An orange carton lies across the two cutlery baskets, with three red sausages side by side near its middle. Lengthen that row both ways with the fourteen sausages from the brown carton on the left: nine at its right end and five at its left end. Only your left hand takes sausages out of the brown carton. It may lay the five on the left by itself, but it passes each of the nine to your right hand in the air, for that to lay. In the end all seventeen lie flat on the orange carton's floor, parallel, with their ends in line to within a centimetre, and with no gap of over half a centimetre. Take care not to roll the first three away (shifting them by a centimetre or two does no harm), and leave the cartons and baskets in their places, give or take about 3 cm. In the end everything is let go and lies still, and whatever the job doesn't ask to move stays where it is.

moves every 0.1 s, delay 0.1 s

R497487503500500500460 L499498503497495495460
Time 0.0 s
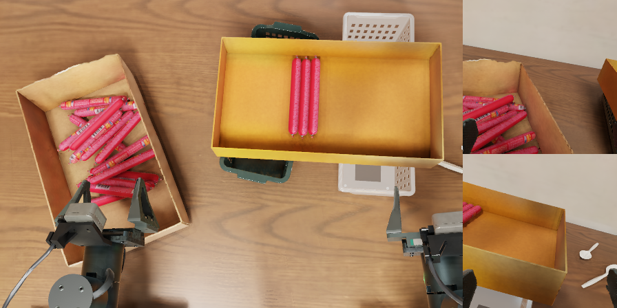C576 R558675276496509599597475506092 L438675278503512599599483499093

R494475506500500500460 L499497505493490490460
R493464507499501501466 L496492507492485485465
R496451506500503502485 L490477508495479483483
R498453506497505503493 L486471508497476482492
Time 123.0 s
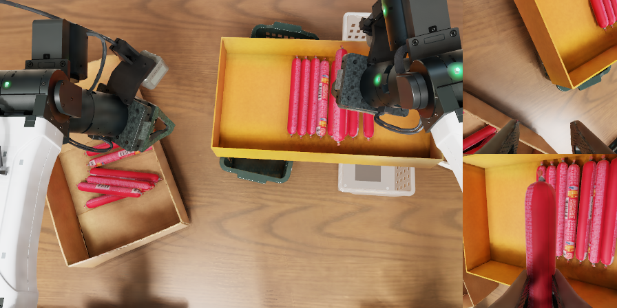C576 R526664309463588529591540494015 L458668299548586513578464449036

R546513499501502485500 L472525494500511513500
R548514498501502484500 L471526493500511514500
R550515496501501483500 L470529490499512515500
R545514496500501485500 L473528490498511513500
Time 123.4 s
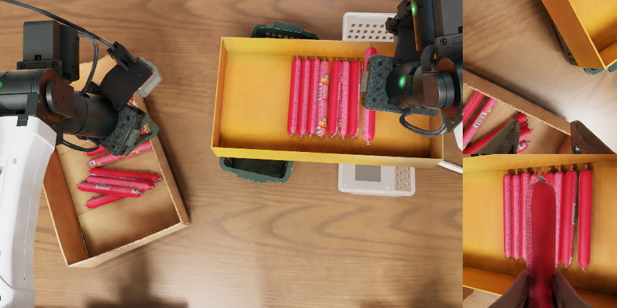C576 R537665310474591532595530494015 L451671299538592513575478438036

R548514496500501484500 L471527489499511514500
R550515496499501483500 L469527489500512514500
R546514495499501484500 L472525487499510513500
R534517498499501485500 L471522486500511514500
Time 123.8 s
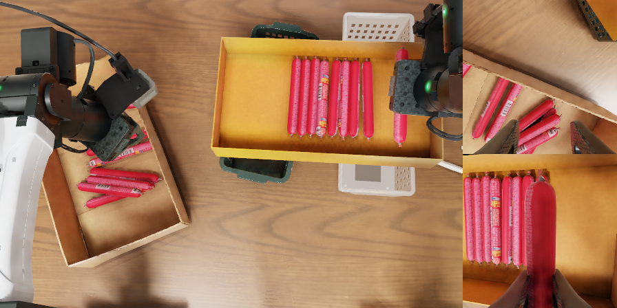C576 R549667309485593533598518494015 L444677299527595513570490429036

R521519501499501487500 L472520487501512514500
R515518503499502488500 L473519486500511513500
R510517502498502490500 L475519486499509511500
R506517502498502492500 L478518486498507508500
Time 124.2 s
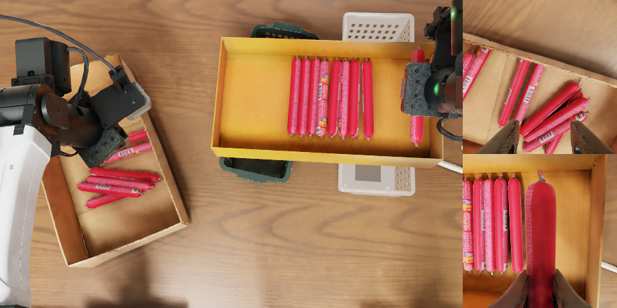C576 R555669310494594535599509493015 L437680298516597516562502421036

R502518502497501494500 L481516487498505507500
R502519501497502495500 L484515487497504505500
R503519501496502495500 L487514487497503504500
R503520501496503495500 L487514488497502504500
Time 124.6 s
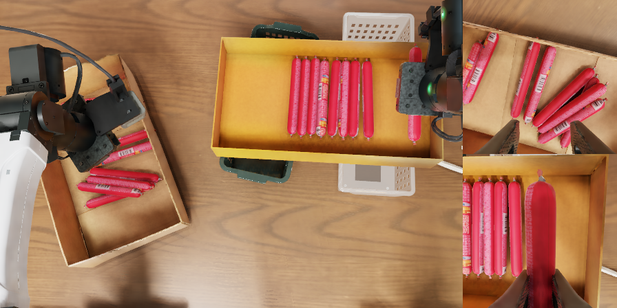C576 R553669311496593536600506495015 L432682297511598517557508418036

R503521502496503496500 L487514488497502504500
R503521502496503496500 L487514487497502504500
R504522502495503496500 L490513487497501502500
R505522501495503496500 L493512488496500501500
